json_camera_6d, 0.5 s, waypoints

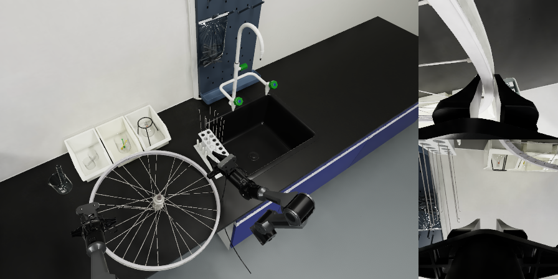R 10 74 1221, -68 -60 41, -73 56 -39, 28. L -476 349 1126, -40 12 91, -88 23 -42, 14. Camera 1235, 0 -62 -79
{"right": {"position": [0.010, 0.074, 1.221], "rotation": [-0.006, 0.570, 0.822, -0.733, 0.556, -0.392], "gripper": 0.028}, "left": {"position": [-0.476, 0.349, 1.126], "rotation": [0.258, 0.966, -0.015, -0.880, 0.229, -0.415], "gripper": 0.014}}

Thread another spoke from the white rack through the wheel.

{"right": {"position": [0.052, 0.028, 1.271], "rotation": [-0.006, 0.591, 0.807, -0.857, 0.412, -0.309], "gripper": 0.027}, "left": {"position": [-0.476, 0.349, 1.126], "rotation": [0.256, 0.967, -0.013, -0.881, 0.227, -0.416], "gripper": 0.009}}
